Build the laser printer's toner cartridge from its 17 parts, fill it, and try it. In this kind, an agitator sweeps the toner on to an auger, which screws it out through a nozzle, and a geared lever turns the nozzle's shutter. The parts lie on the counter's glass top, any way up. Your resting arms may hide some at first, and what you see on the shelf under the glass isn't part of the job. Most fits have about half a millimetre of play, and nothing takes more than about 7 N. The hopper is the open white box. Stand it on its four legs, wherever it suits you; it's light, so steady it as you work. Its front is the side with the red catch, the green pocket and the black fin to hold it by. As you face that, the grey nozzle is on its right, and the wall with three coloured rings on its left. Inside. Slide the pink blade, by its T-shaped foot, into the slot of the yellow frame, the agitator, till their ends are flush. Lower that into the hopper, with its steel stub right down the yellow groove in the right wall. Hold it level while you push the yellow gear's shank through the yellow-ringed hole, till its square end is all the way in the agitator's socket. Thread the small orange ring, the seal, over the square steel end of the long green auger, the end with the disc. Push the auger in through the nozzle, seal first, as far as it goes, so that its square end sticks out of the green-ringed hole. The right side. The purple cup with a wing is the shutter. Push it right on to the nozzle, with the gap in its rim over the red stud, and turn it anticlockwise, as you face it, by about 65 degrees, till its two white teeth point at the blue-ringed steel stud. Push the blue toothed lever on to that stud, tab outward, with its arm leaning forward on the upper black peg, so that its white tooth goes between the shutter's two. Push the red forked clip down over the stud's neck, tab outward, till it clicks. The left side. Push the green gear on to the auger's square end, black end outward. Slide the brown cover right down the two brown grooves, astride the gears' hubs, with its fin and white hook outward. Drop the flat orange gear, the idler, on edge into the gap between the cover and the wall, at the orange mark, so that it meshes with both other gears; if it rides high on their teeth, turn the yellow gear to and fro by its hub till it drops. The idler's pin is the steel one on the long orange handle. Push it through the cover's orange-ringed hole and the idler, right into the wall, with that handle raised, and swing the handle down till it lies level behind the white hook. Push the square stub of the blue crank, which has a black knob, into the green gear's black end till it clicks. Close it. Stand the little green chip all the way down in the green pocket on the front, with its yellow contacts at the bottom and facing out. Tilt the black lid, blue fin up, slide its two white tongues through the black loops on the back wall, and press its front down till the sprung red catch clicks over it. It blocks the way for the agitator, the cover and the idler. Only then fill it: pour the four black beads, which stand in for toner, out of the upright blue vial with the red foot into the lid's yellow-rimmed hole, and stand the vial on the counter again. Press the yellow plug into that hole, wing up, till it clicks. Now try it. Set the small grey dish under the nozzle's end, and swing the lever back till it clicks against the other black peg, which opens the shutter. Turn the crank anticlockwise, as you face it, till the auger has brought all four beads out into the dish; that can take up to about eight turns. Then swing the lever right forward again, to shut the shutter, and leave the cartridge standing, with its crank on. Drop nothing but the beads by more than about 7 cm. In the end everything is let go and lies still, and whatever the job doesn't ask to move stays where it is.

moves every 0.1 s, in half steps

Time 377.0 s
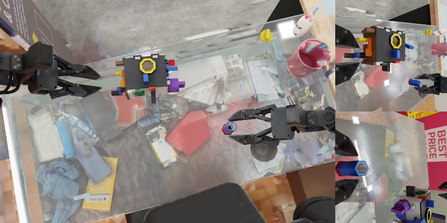C578 R542730290413549498499501600043e642666224 L454706314573567507510500400026e391653225

hold
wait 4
R500498502500500500460
R500498502500500500460
R500498500500500500469
R500500500500500500475
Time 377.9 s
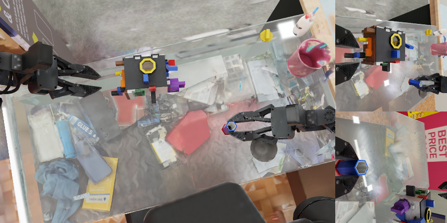C578 R542730290413550498499501600027e642666224 L454706314573567507510500400026e391653225

R498500500500500500475
R498500498500500500475
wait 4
R500470500
R500440502
R492414521504502509490
R489404537505502515490
R487402548507504518490
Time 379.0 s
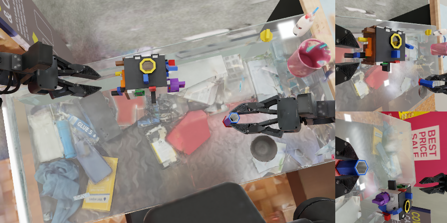C578 R541712294410543500500500600027e642665223 L454706314573567507510500400026e391653225

R483400556509504518490
R483400558508504520490
R484400560510504520490e494520529
R489416577512506521490e492522543
R491426592514508525490
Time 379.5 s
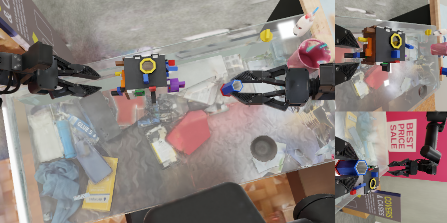C578 R537689311403525507506493600027e641668231 L454706314573567507510500400026e391653225

R491454588512506521490
R491474578512504514490
R492480574510502512490
R495486546506500509490
R474490538507494503490e480518549
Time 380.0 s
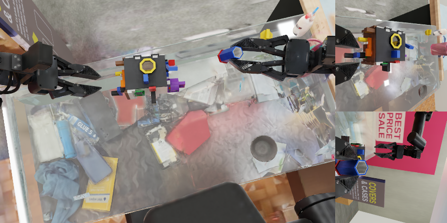C578 R534683327401513511509486599027e638670246 L454706314573567507510500400026e391653225

R452492540511490504490
R444484546513488505490
R437484531512484502490
R430484517513484498490
R425486510511482498490
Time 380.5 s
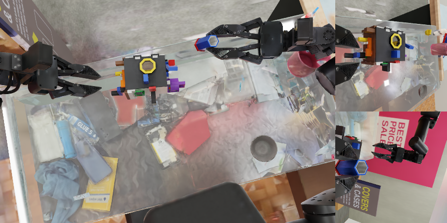C578 R519683334401513499496477597027e627680260 L454706314573567507510500400026e391653225

R452488505506488499490
R451488501507488497490
R438496494509484494490
R424492492511480494490
R452490497507488497490
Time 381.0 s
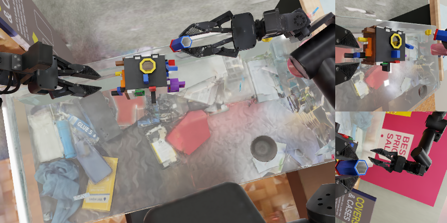C578 R505683333403518487482471594027e616684272 L454706314573567507510500400026e391653225

R452490495507488493490
R440498493513482486490
R439492490512482488490
R439490490515482487490
R435496488520478481490
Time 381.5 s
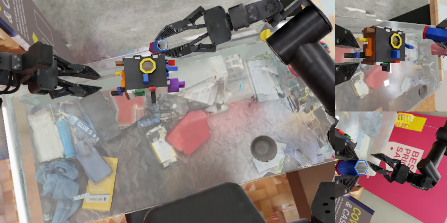C578 R491684330409532475464464586027e605682282 L454706314573567507510500400026e391653225

R434492485523476478490
R439490486523478478490
R447492490523480478490
R451498491523480476490
R462508499523482474490
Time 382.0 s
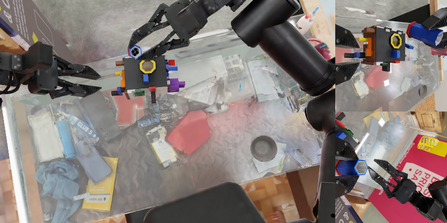C578 R478685327424557468441459569027e590675294 L454706314573567507510500400026e391653225

R469514504523482474490
R496530522521490477490
R518540534516496483490
R528544534511498486490
R527536530508500489490
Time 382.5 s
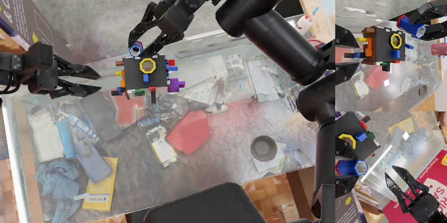C578 R479693333437573473429461559027e584669298 L454706314573567507510500400026e391653225

R524528525506502491490
R520522522503504493490
R517518517503502494490
R516514513
R512512512502502498490
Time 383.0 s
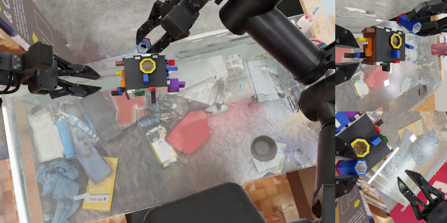C578 R483698337440577477428462559027e585669298 L454706314573567507510500400026e391653225

R510512510503502496490
R511512508e509488504
R511512508503500496490e509488504
R514510513
R507504507
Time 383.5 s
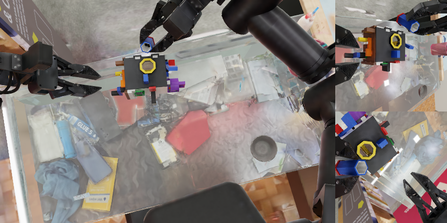C578 R485701339442578478428462558027e586668298 L454706314573567507510500400026e391653225

R505502505
R502500502
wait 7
R502504500516500499490
R502506498533500496490
R502506488537500497490
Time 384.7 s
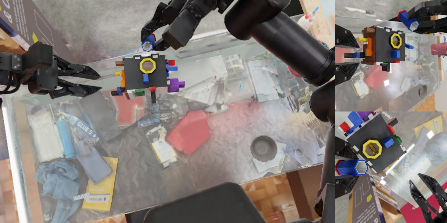C578 R486701340443582492428454552027e590667297 L454706314573567507510500400026e391653225

R501508486537498497490
R503510484535498497490
R499510484535498497490
R501512486537498497490
R499514485537498497490
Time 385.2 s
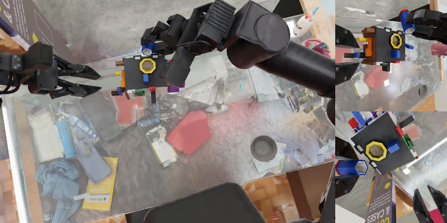C578 R486702340445580522427441533027e599669293 L454706314573567507510500400026e391653225

R501516486535498497490
R499516485535498497490
R500514488529500497490
R499514484521498498490
R498512487515498497490
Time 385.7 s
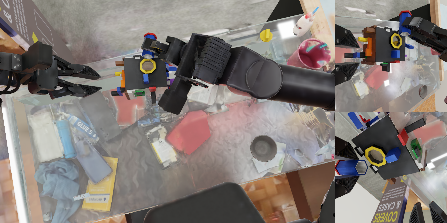C578 R486704339447572544425436516027e603671291 L454706314573567507510500400026e391653225

R500510490513500498490
R500508492513500498490
R500510492511498498490
R498506491510498500490
R499504494510500500490
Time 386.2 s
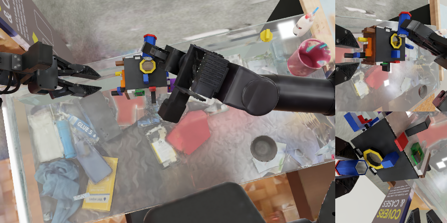C578 R486705338447567552425435508027e604672289 L454706314573567507510500400026e391653225

R500504492511500498490
R500502492511500498490
R498502491510498500490
R498502491512498500490
R501502492513500498490
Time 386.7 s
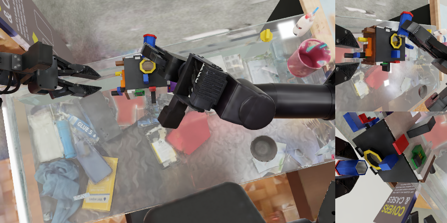C578 R486704338448561560424435500027e604674288 L454706314573567507510500400026e391653225

R500504490511500498490
R500502492511500498490
R498502491510500500490
R496500489516498499490
R496500487521498498490
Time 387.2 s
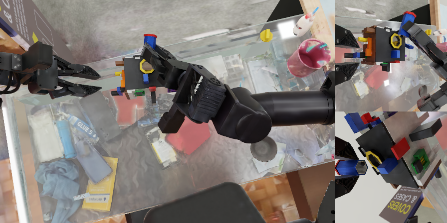C578 R486703338449552569423437490027e604676287 L454706314573567507510500400026e391653225

R497502483527500497490
R495502483533500498490
R496510481516498499490
R498514487
hold
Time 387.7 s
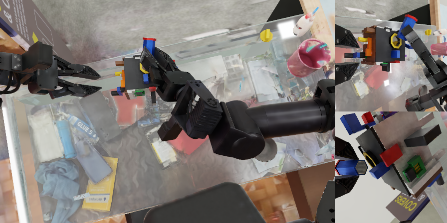C578 R486702336449540577422440480027e603679285 L454706314573567507510500400026e391653225

hold
hold
hold
hold
hold
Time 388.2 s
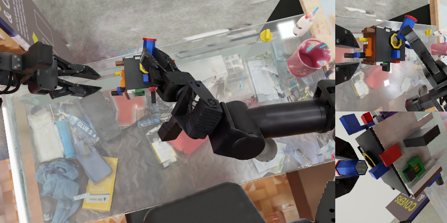C578 R486703336449540576422440480027e603680285 L454706314573567507510500400026e391653225

hold
hold
hold
hold
hold
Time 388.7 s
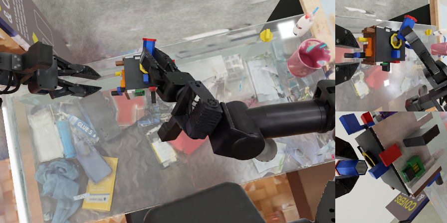C578 R486703335449540576422440480027e603679286 L454706314573567507510500400026e391653225

hold
R499504504484500501490
R499508506467500502490
R501494515465500503490
R503496515465500503490
R503496515465500502490
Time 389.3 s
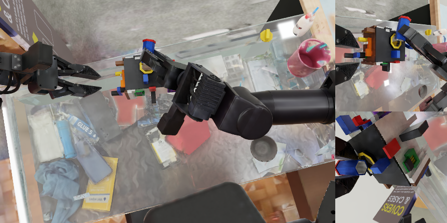C578 R485706336448561560424435499027e604675288 L454706314573567507510500400026e391653225

R503498515465500502490
R503496515465500503490
R502492513463502503490
R502486513465502503490
R499480514465500503490
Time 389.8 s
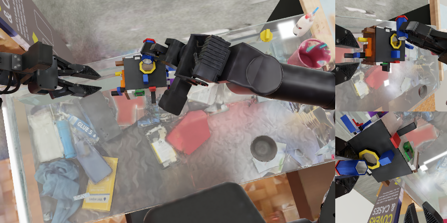C578 R486706336446577534425438522027e603670291 L454706314573567507510500400026e391653225

R508480512465502503490
R512478510464504505490
R534478494470506507490
R554474484477508506490
R568480474477508506490
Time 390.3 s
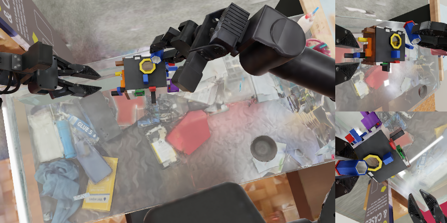C578 R493701333443581513429443542027e606668290 L454706314573567507510500400026e391653225

R541488485487504504490
R543490488487506502490
R554484472479506504490
R568480474477508506490
R543490486487506504490
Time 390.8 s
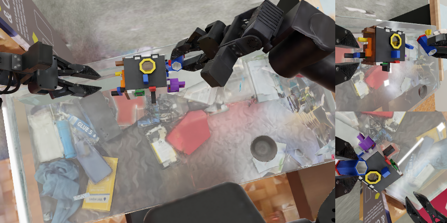C578 R506697327440580502434449554027e617665284 L454706314573567507510500400026e391653225

R544492484487506504490
R555488470478506506490
R568484474477508504490
R565496470475508505490e547482454
R562504463474510507490e549480448
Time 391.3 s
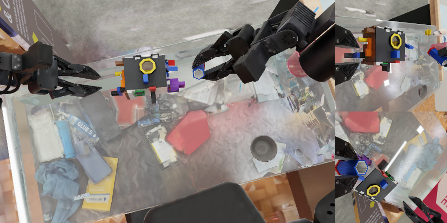C578 R519694319435576490440457568027e628660275 L454706314573567507510500400026e391653225

R553510467477508504490
R549522467477508504490
R546534460472508507490
R543536465475508503490
R537544466477508502490
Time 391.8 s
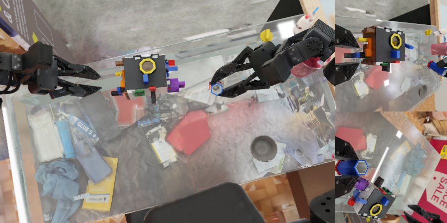C578 R529700310430568479446470579027e636654264 L454706314573567507510500400026e391653225

R532550459477508506490
R535556456473508505490
R535558458473508503490
R530558459475508503490
R528556461475508503490
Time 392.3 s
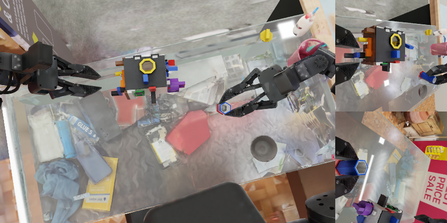C578 R536712299425559469453485587027e640650259 L454706314573567507510500400026e391653225

R521538474483506503490
R518530479487504502490
R516526481487504502490
R514526480487506502490
R513522484489504502490
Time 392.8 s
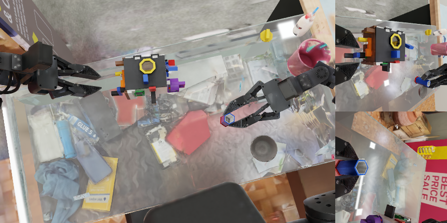C578 R540720293423553466456494590027e640650258 L454706314573567507510500400026e391653225

R512518488491502502490
R508514491493502503490
R506512491494502501490
R506512491494502501490
R508512491494502501490
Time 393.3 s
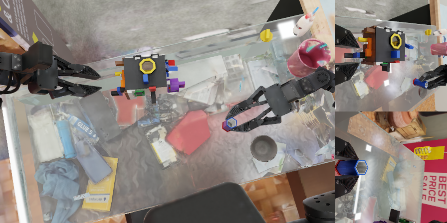C578 R542723291422550464457499590027e640651257 L454706314573567507510500400026e391653225

R508512491494502501490
R503506496
hold
hold
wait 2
R502510500
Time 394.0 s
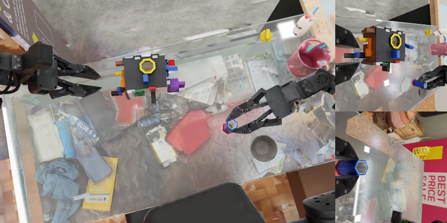C578 R542724290421549463458501591027e640652257 L454706314573567507510500400026e391653225

R502518500
R502518498500502500490
R500516500
R502516500
R500510500
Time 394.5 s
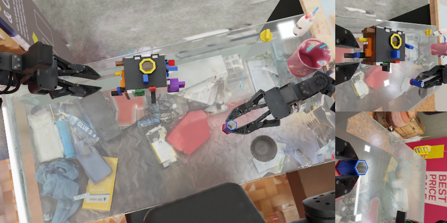C578 R542728290421549464459501591027e640655257 L454706314573567507510500400025e391653225

R500510498
R500514498
R500510500
hold
hold
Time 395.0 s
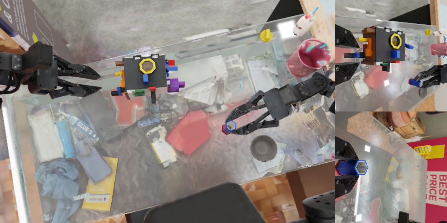C578 R542730290421549464459501591027e639656257 L454706314573567507510500400025e391653225

hold
R500500500500500500514
R500500500500500500511
R500500500500500500509
hold
hold
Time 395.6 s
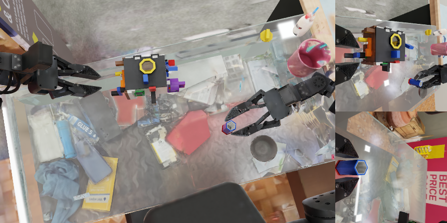C578 R542730290421549464459501591036e639655257 L454706314573567507510500400025e391653225

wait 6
R521482508500500500510
R541466518500500500510
R551468540503504493507
R547476554505508487500
R532482545504506489500
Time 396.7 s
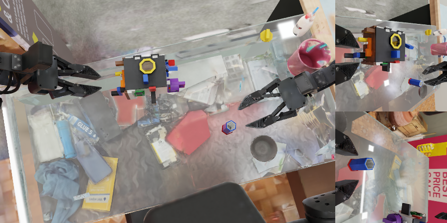C578 R551724297422553466461502592045e641649257 L454706314573567507510500400025e391653225

R527492552505508487500
R527498564505512483500
R529496573508512479500
R516494546505506487500
R513492547504508489500
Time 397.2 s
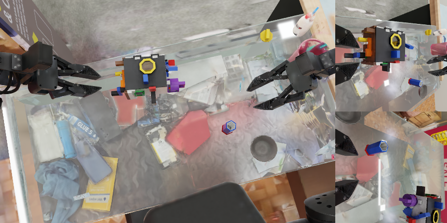C578 R558724310429565474469504595045e640648258 L454706314573567507510500400025e391653225

R521498559505510483500
R527494572508512479500
R513492547506508489500
R511492547506506489500
R523500559503510482500
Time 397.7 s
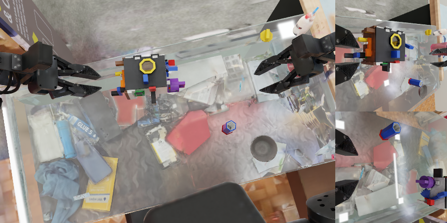C578 R564725323438576482478505597045e639651260 L454706314573567507510500400025e391653225

R523492574506512481500
R511490547506508491500
R509490547506508491500
R525498562506510481500
R521492573506512481500
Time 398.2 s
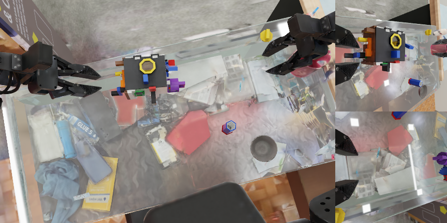C578 R570725338450586490487504599045e635656266 L454706314573567507510500400025e391653225

R508490546504508491500
R510492545504508491500
R525498560505510483500
R520496565505510483500
R510494543504506489500
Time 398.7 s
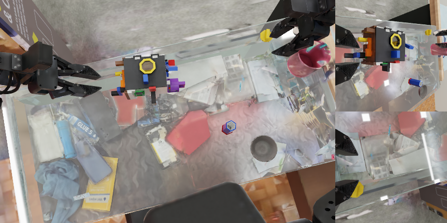C578 R575725351461592497496502600045e629660273 L454706314573567507510500400025e391653225

R507494536503506493500
R514496535504506491500
R510496532504506491500
R507496528501506492500
R506498523501504494500
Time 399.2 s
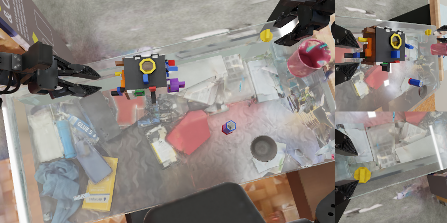C578 R578724358469595500501500600045e625661277 L454706314573567507510500400025e391653225

R504498519
R505498515501502496500
R505498515501504494500
R503498515
R505498515503502496500
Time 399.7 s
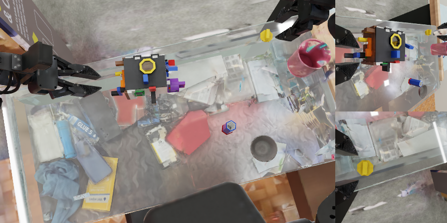C578 R579724362472596502503499600045e623662280 L454706314573567507510500400025e391653225

R504498509
R499498504
R500498502
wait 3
R488510498498504500500
R476518496498506500500
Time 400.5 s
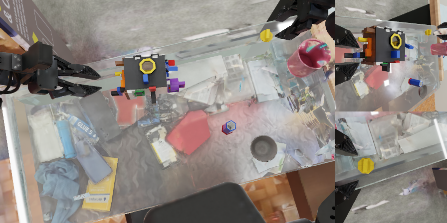C578 R578725363473596503505499600045e622662280 L454706314573567507510500400025e391653225

R471520494498504500500
R481522494
R489522496
R493520495498502500500
R494516497
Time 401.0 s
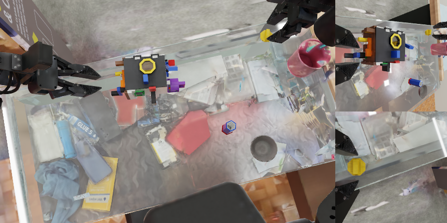C578 R574729362474596503508499600045e620664281 L454706314573567507510500400025e391653225

R494516497
R496516497
R498518498
R498516498
R498510498
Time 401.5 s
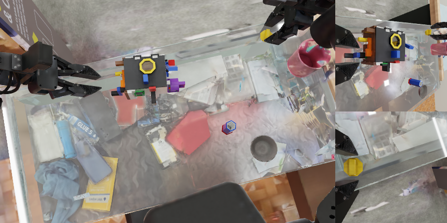C578 R573732362474596502508500600045e620666281 L454706314573567507510500400025e391653225

R500506498
R500504498
hold
hold
hold
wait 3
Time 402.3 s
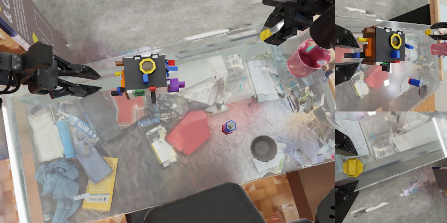C578 R573733362474596502508500600045e620666281 L454706314573567507510500400025e391653225

R500500500500500500460
R500500500500500500460
R500500500500500500466
R500500500500500500472
R500500500500500500472
R500500500500500500472
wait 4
R498470500
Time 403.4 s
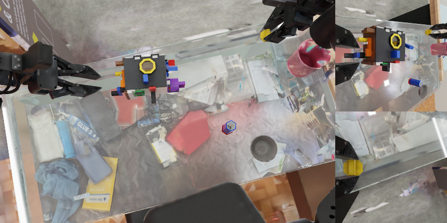C578 R573732362474596502508500600029e620665281 L454706314573567507510500400025e391653225

R496440497
R467418492503494505490
R438416482502490509490
R419420474502488511490
R413422473502486511490
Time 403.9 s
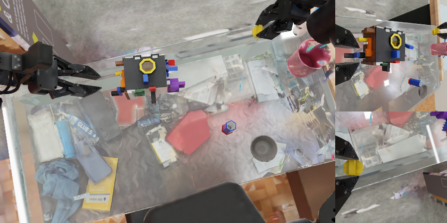C578 R561715357469595499501501600029e619661283 L454706314573567507510500400025e391653225

R410424469502486513490
R410424471502486513490
R410424469502486511490e481474525
R408424468502484511490e479468526
R423442475503484507490
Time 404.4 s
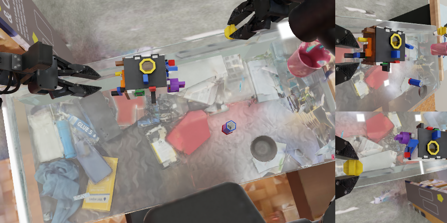C578 R539698348460592495489501599029e614657289 L454706314573567507510500400025e391653225

R431460477503486505490
R433470475502486502490
R456478484502490502490
R454488483502490500490e483476515
R443494477502486498490e474474519
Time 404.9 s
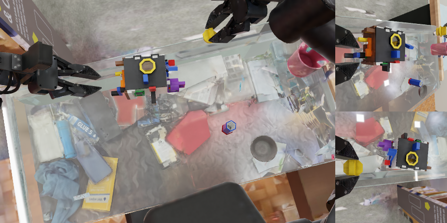C578 R524694343459591491478500598029e608655293 L454706314573567507510500400025e391653225

R433492475503482496490
R456494484500488498490
R456504484501488496490
R446510482503484496490
R432514471503478496490e455482522
